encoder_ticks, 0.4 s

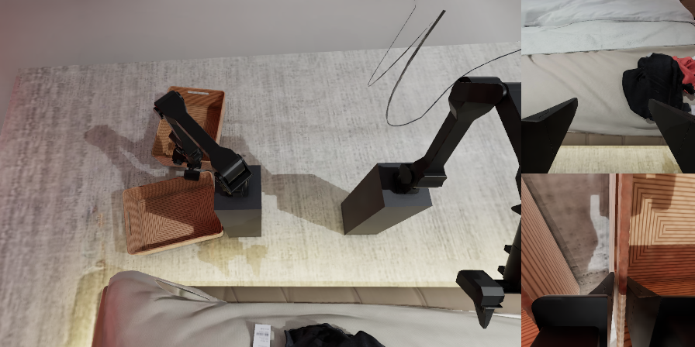R joints -138 177 72 25 2 -41, -241 -456 102, -15 -8 -99, -98 13 14, 3. L joints -1 70 75 -45 1 0, 352 241 754, 77 -3 -64, -3 -100 1, 86. Camera 299 -188 1341, -36 1 -93, 2 100 0
479,4066,2868,2332,2073,1584,3,2037,2842,2902,1535,2058,2048,86

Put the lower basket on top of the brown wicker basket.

481,3945,2764,2313,2077,1588,0,2037,2842,2902,1535,2058,2048,86
